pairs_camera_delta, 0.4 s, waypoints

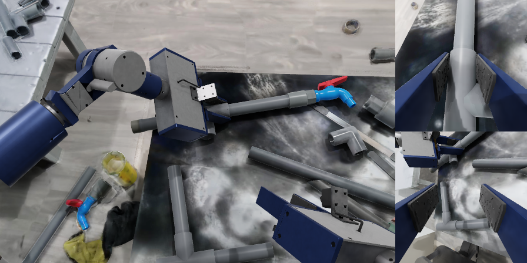R 124 104 501, -39 -20 90, 87 24 43, 54. L 48 -43 715, 65 17 74, 16 93 -34, 32. Camera 661, -9 -40 -91

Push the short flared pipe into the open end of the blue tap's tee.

R: position x=+0 y=+0 z=+0 grip=+1 | L: position x=+1 y=+0 z=+0 rotation rx=+0.0 ry=+0.0 rz=+0.0 grip=+28
